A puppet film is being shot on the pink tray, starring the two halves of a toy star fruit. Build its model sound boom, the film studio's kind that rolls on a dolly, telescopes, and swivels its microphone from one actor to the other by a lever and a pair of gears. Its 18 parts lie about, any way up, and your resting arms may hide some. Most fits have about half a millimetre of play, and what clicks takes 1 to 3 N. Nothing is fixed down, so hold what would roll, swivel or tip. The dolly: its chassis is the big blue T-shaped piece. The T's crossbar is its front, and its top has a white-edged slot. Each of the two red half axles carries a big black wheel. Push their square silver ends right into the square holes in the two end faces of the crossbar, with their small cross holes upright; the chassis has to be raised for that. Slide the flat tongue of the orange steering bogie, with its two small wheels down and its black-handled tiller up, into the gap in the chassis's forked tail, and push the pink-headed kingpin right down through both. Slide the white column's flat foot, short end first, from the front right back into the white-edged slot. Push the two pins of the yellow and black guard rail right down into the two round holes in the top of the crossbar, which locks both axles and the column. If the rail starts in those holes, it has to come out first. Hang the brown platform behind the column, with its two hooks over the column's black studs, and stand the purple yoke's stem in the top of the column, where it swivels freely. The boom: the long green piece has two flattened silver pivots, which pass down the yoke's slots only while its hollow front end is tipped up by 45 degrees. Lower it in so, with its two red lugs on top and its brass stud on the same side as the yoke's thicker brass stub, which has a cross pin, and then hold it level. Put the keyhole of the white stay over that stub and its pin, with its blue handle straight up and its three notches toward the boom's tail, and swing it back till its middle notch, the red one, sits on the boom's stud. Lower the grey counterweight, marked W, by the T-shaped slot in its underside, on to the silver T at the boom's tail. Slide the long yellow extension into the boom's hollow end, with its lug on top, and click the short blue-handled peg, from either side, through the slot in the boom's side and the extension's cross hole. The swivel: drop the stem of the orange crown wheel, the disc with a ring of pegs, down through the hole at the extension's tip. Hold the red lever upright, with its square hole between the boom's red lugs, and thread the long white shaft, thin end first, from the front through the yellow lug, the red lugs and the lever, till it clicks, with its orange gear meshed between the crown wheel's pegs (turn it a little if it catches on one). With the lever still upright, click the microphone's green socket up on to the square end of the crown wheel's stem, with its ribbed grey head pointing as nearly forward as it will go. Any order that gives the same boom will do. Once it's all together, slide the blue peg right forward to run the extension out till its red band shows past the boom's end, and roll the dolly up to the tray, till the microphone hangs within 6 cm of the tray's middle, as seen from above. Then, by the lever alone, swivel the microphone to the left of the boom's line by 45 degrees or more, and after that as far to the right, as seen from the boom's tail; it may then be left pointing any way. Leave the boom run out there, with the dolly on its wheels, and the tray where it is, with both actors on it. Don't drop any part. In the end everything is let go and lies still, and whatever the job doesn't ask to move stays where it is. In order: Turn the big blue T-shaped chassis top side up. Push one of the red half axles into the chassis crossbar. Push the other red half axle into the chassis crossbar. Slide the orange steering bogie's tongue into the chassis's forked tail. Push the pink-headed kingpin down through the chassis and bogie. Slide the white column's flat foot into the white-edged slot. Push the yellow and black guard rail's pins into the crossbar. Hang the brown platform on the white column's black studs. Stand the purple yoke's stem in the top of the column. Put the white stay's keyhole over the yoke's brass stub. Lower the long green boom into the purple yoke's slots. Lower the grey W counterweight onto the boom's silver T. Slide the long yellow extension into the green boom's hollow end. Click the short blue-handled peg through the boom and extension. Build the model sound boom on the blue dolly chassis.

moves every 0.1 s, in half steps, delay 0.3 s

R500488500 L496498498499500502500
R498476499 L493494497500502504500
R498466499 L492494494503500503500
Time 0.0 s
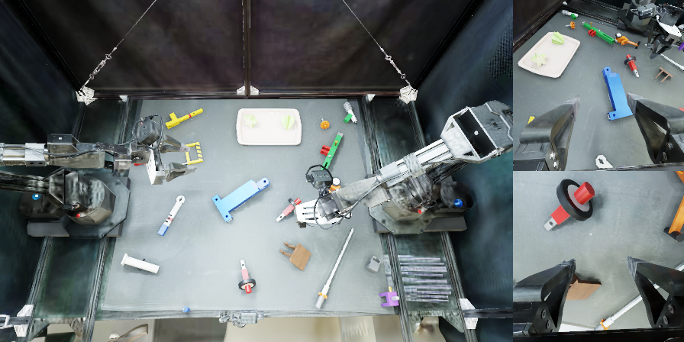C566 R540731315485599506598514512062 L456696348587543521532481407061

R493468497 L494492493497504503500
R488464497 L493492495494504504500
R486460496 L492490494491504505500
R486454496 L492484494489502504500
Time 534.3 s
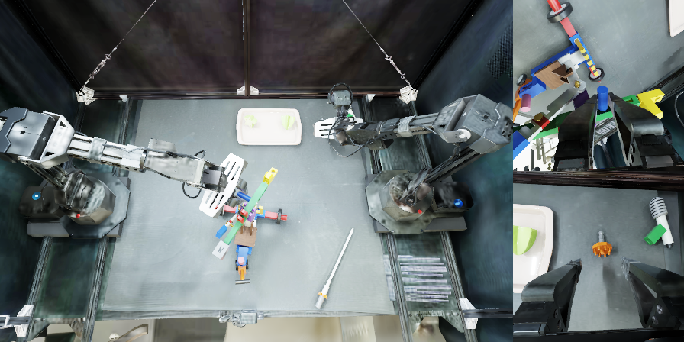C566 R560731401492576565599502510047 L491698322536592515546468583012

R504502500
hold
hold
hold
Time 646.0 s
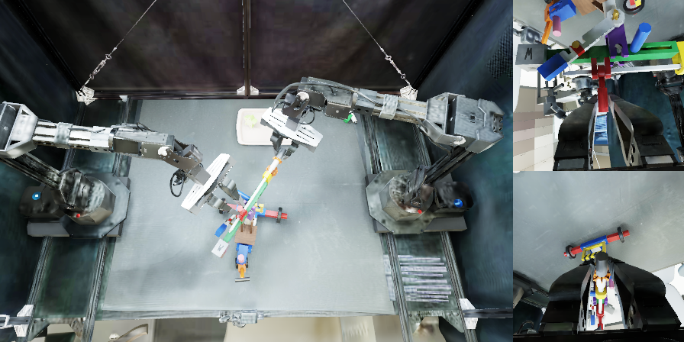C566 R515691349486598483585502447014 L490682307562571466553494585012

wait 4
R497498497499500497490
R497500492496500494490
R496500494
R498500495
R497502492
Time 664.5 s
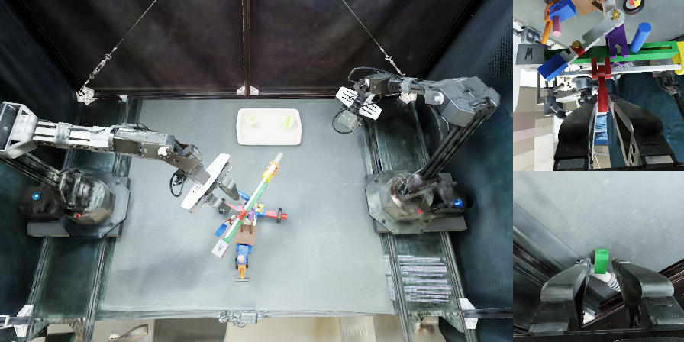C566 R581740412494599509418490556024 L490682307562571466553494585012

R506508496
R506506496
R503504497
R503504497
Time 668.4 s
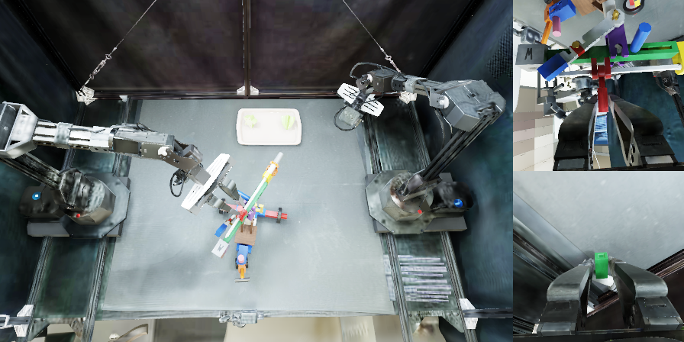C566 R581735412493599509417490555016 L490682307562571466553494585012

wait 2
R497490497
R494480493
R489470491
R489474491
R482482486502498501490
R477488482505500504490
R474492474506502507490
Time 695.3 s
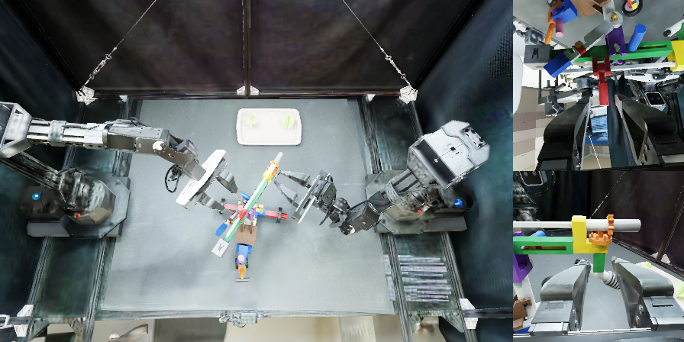C566 R513699339417494555555492583024 L488680309561571466553494584031

R517502475 L486486513
R512502472497496501500 L490490513506500502500
R508502471494490499500 L493498512511498505500
R506502466492486499500 L495502511514498508500
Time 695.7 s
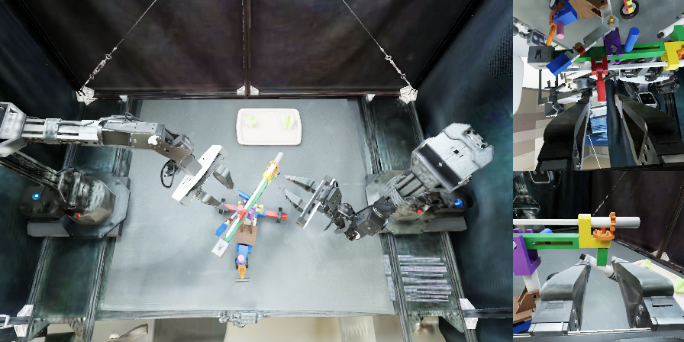C566 R516699335416494555555493583024 L486678311561572467553494585031

R504502465492484499500 L498504510515498506500
R502502470494488498500 L497502503511500505500
R499504471494488498505 L500508500512500507500
R496504468492486499505 L501512503515500511500
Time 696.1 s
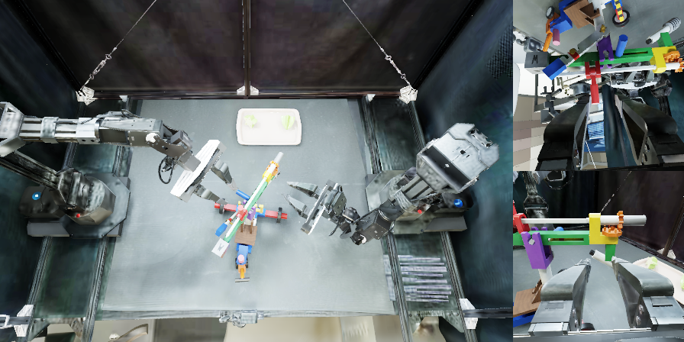C566 R518699330414496550550495586024 L485678314559575472551491586031

R495504461490482498500 L503516503517500512500
R498504460490482498500 L502514505518500510500
R498504464490482498500 L503514503516500509500
R496502463490484498500 L501514503516500509500
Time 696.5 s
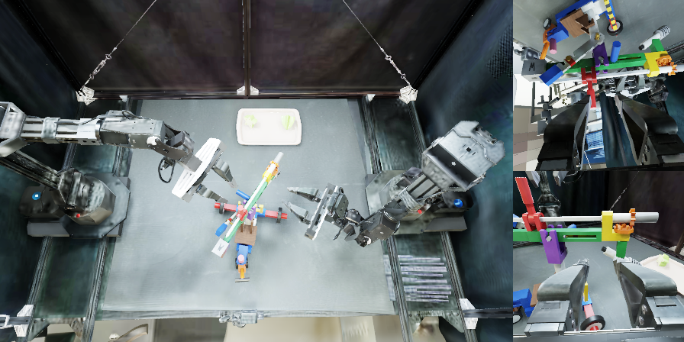C566 R517699325410499544544498590028 L485679316556580479550487586031

R494502465490484498500 L500514504516500509500
R493502460490484498500 L502514505516498509500
R491502459490484498500 L503514503516500509500
R492500457490484498500 L503514503517500512500
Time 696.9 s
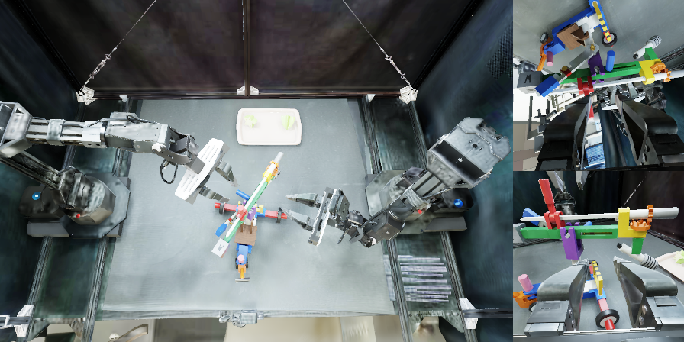C566 R517699319406502535535503594028 L485681318552585487549483585031

R493500466492486499500 L501510503514500508500
R491498466491486501500 L500510500514500508500
R491498461489486500500 L503512503514500508500
R490498457490486498500 L503512503516500509500
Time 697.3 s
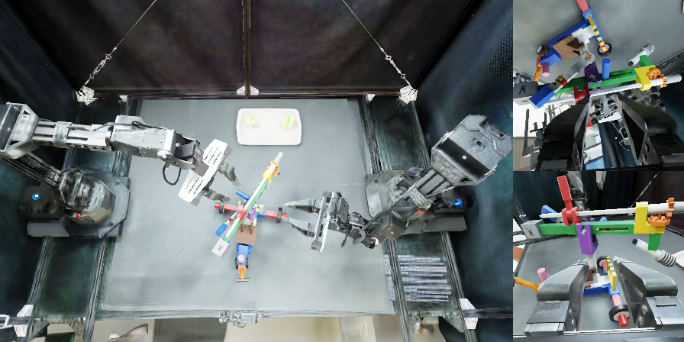C566 R516700314404506527527507596028 L485683319547588496549478585031

R489496454490484498500 L502514505516500509500
R489496456487484499500 L501512503516500509500
R490496463489486500500 L499508502512500507500
R490496467487484494500 L503516503510500507500
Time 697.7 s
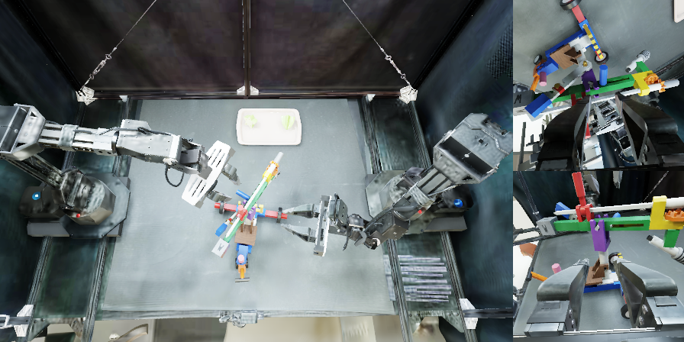C566 R515700309402508520521510597028 L486685321543590502549475584031

R491496470482480490500 L508524506509500504500
R491496476481480489500 L508526506507500503500
R492498479480476485500 L506518502
R493504475481472479500 L500512500
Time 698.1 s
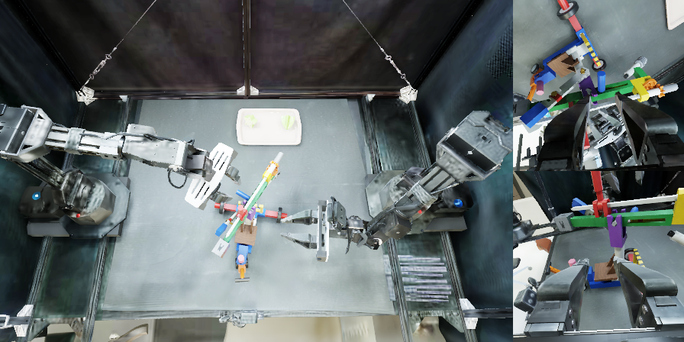C566 R514700303401512509511517598028 L486688322539592509548471583031

R493506471483468473500 L496506498
R494506469487468470500 L494506498
R493502466494468469500 L494504498
R489498460498468469500 L494506498
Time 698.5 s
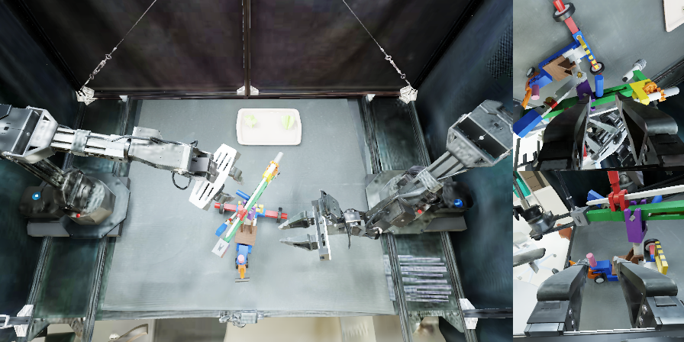C566 R513699299402520494500528596028 L488690323538592511548470582031

R488496462507470468500 L496504498
R486494466516472468500 L496502498
R487494468522476468500
R486492468526480470500
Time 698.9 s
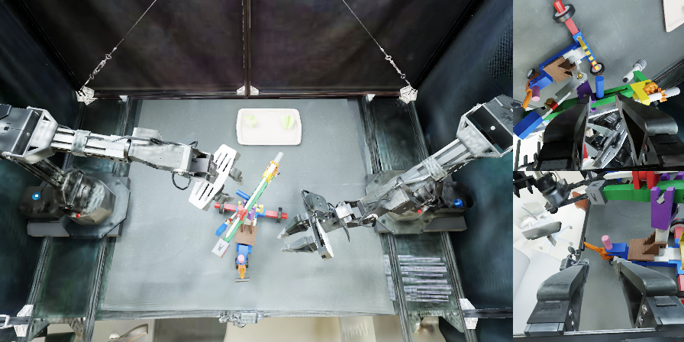C566 R513701292413540472487536592028 L487690323538592512549470582031

R484492471531484474500
R483496473538484477500
R487498470544486480500
R487496468541490481500
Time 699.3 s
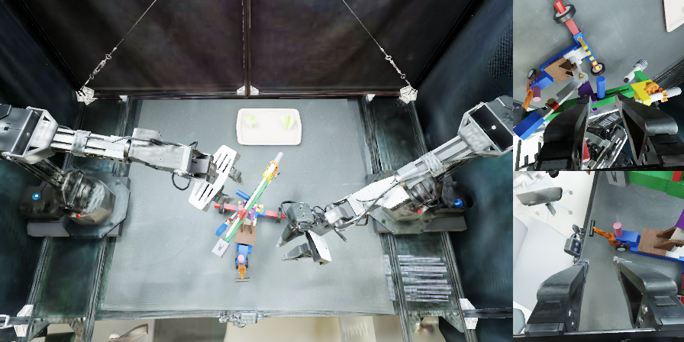C566 R513701287426558465480530593028 L487691323538592512549470582031

R487494470543494486500
R487496470544496489500
R486494472545500491500
R486492472545502496500
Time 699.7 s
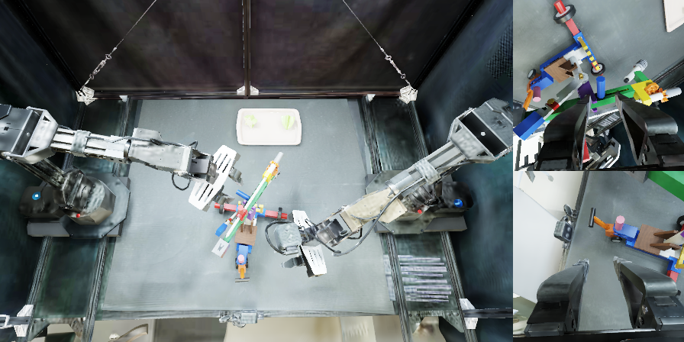C566 R512702283439576479476508597028 L487691323538592512549470582031

R485494469538502499500
R483496464527502503500
R481496463522502505500
R481494463520502504500
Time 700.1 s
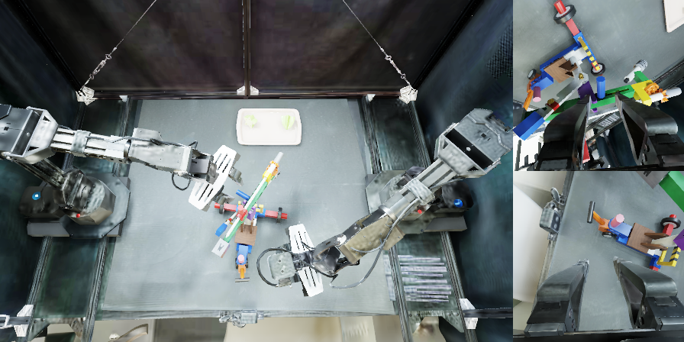C566 R511702279444583500475483595028 L487691323538592512549470582031

R479496463515502505500
R478500464511502505500
R476502464508502506500
R476504466508502506500
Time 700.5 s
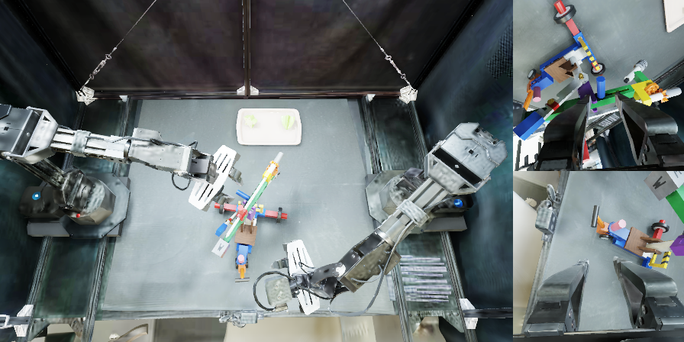C566 R509703275444582513476469592028 L487691323538592512549470582031

R480498470507502505500
R479504478507504503500
R476510485509506504500
R471514487511508505500
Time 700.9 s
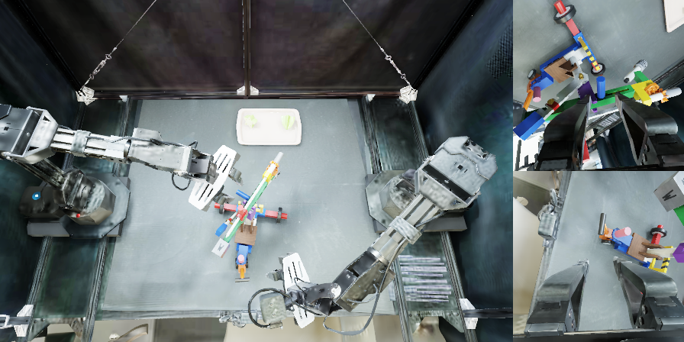C566 R507705271443580518477463590028 L487691323538592512549470582031

R477506488507506505500
R479506493507508505500
R478506499509508504500
R476510505511510505500
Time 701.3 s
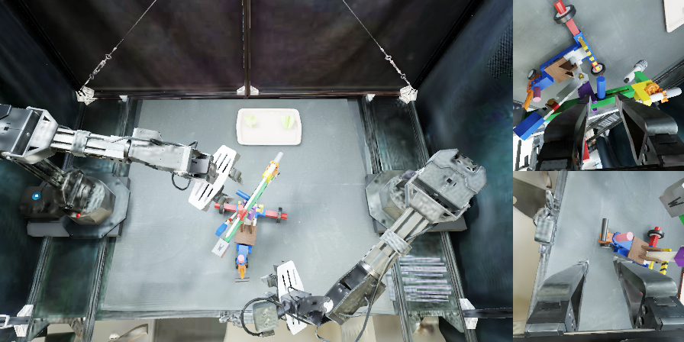C566 R503708269443578526479456587028 L487691323538592512549470582031

R478508506508510506500
R478506506508510506500
R478502506507508505500
R481502505505506504500
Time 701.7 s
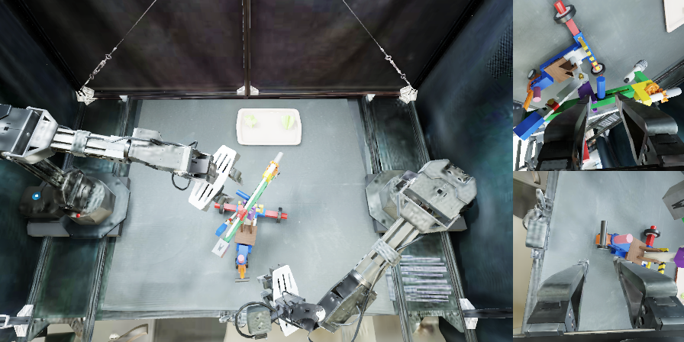C566 R501711270444576532483451585028 L487691323538592512549470582031

R481500503502506505500
R481498505502506505500
R481500505500506504500
R480500507500506504500
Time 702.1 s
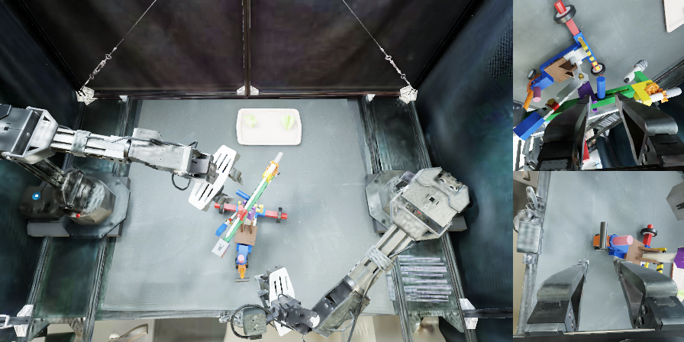C566 R499714271445574539486446583028 L487691323538592512549470582031

R482500507500506504500
R482496505500506504500
R482496505500506504500
R483496504500504504500
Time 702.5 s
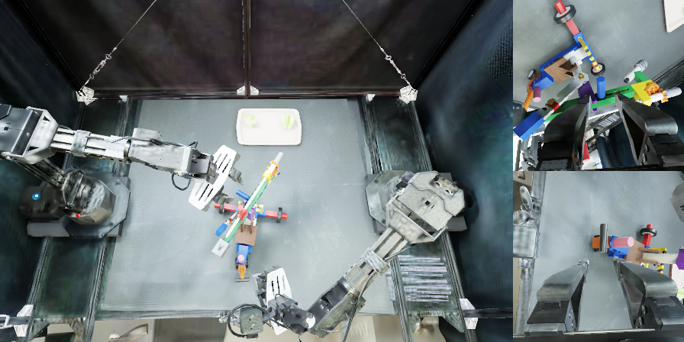C566 R498716272446573541487444582028 L487691323538592512549470582031

R483496504499504506500
R483496504499504506500
R484494502500504504500
R483496504500504504500
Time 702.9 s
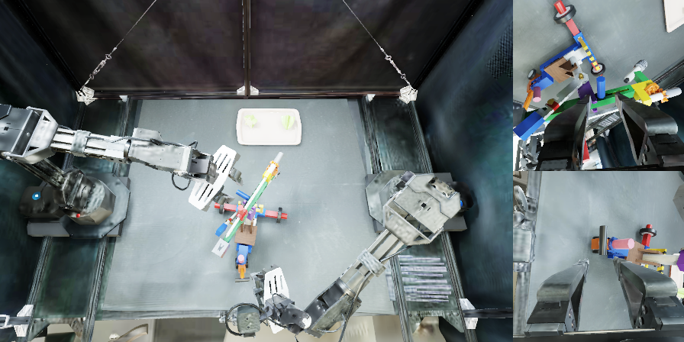C566 R497717273446573543488443581028 L487691323538592512549470582031

R482498505500504504500
R482496505500504504500
R482496505500506504500
R486492503499504506500
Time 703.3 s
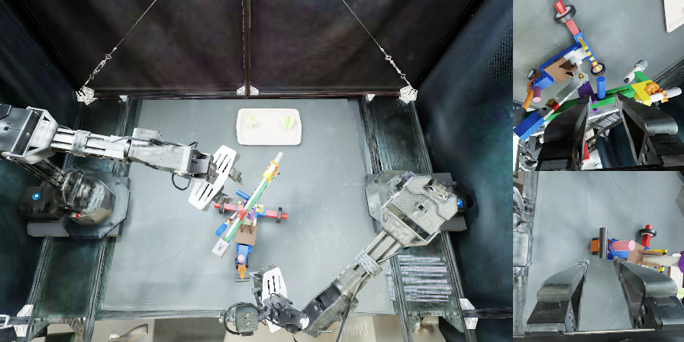C566 R496719274446572544489442581028 L487691323538592512549470582031

R489490500498504506500
R489490500
R491488501
R491490501
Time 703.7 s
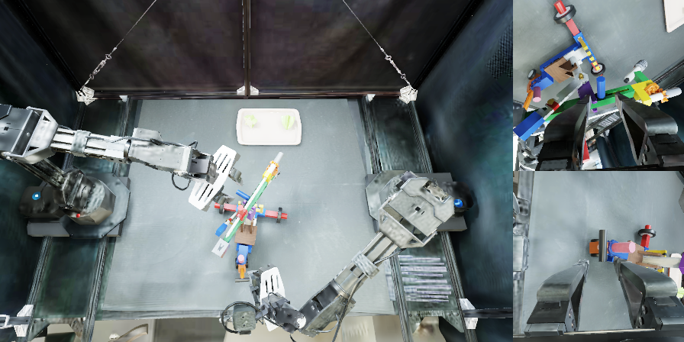C566 R495720274446571545490441580028 L487691323538592512549470582031

R492490499
R494494499
R496496500
hold
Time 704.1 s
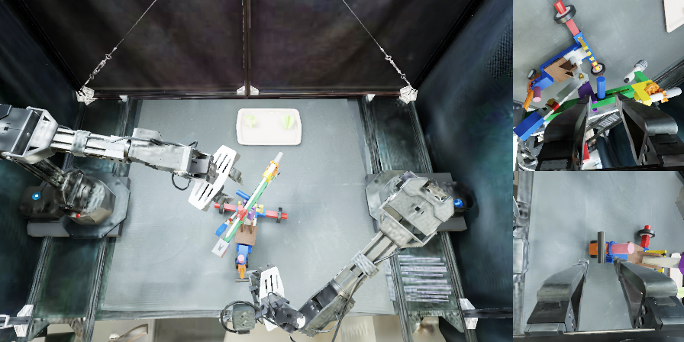C566 R494719274446571545491442581028 L487691323538592512549470582031

hold
hold
hold
R497506503 L504508502
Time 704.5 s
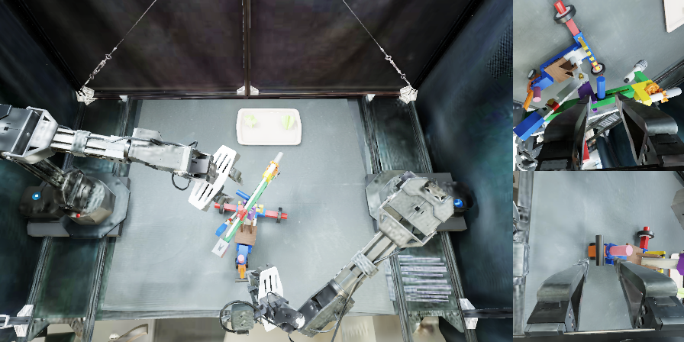C566 R493718274445571545492442581028 L487691323538592512549470582031

R493510506 L506516502
R492516509 L507520503499500502500
R490516509 L507524503
R494516508 L506524502
R496510505 L505524504498500504500
R495512507 L504524506
R495512507 L506524507
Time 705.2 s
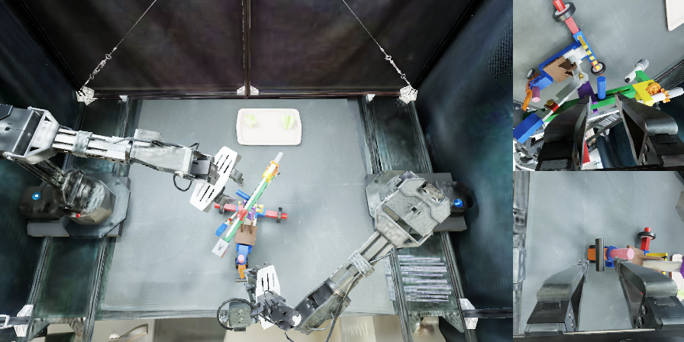C566 R492720275445570545493442581028 L488692322539592511549469582031

R495512507 L505524509
R495510507 L506524507
R496510505502500501500 L505524509
R498508504 L505522509
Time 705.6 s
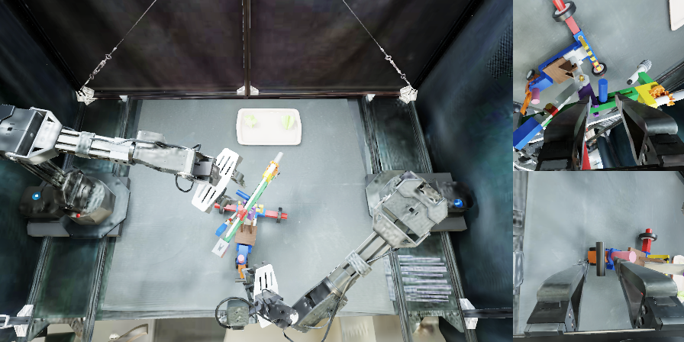C566 R491721276445570545493442581028 L489694322539592510549470582031

R498510504 L505520509
R496510505 L503522508
R495510507 L505522509
R494512508 L503522508
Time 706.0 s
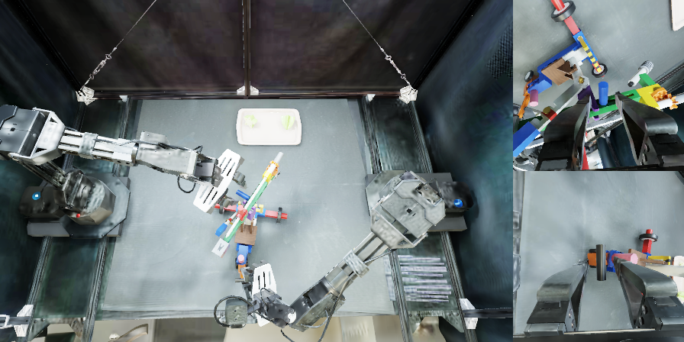C566 R490723277445570546493442581028 L490696322538592510549470582031

R497510507 L505522509
R498510506 L505524509
R498508504 L504520506
R501506503 L501518507
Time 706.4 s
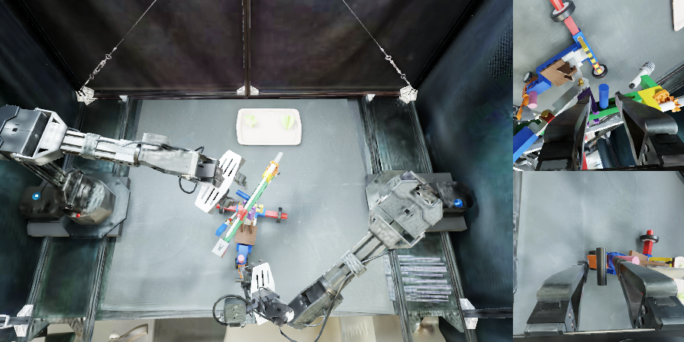C566 R489724278445570546493442581028 L490697322538592510549470582031

R501504503 L500514504
R501504503 L499514508
R502504501 L501512507
R501504503 L501512507
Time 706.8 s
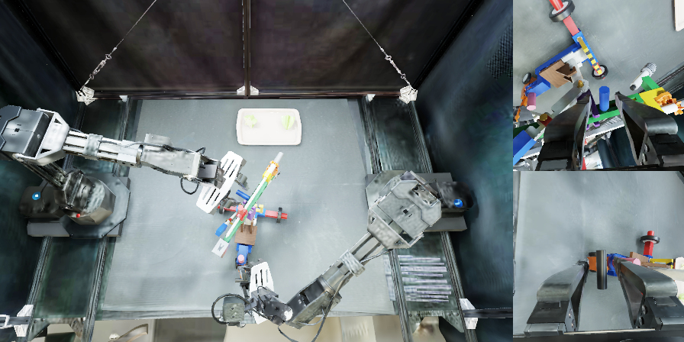C566 R488725278445570546493442581028 L491698323538592510549470582031

R501502503 L499510506
R502504501 L501504503
R503502503
hold
hold
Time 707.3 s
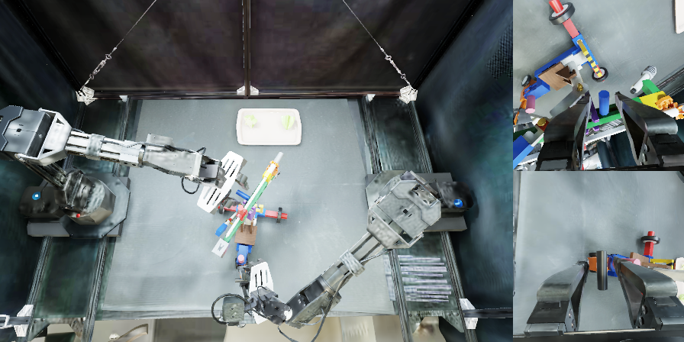C566 R488725278445570546493442581028 L491700323537592510549471582031

hold
hold
hold
hold
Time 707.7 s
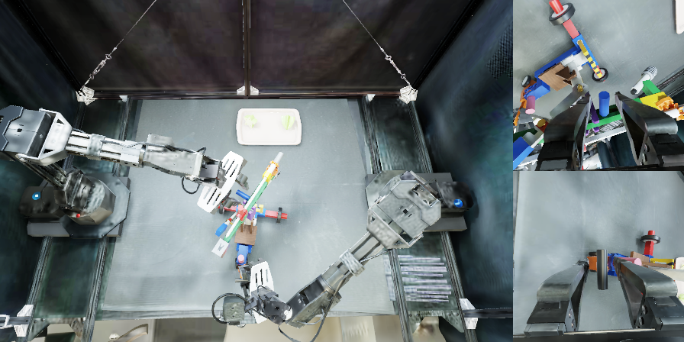C566 R488725279445570546493441581028 L491700323537592510549471582031

R501498498500500500472 L500500500497500501470
R499498497500500500472 L500498500497500501470
R499498497500500500485 L502500501500500500483
R499498497500500500490 L503496499500500500490
R499498497500500500490 L502498496500500500490
R498498499500500500490 L501498498500500500490
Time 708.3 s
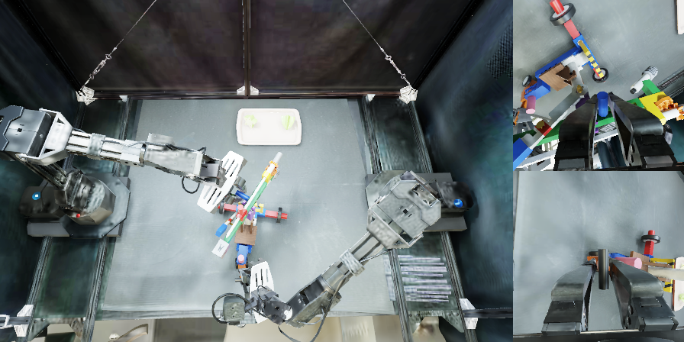C566 R489725279445570546493441581011 L490700324537592510550472582011

L501496498
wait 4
L509498510
L515498522
L518498529
L520498539
